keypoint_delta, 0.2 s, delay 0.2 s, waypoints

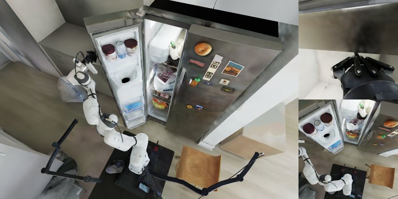R -442 813 995, 51 -20 84, 11 98 16, 1. Camera 2299, 0 85 53, 100 0 0

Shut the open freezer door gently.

R498496499498494499499503501
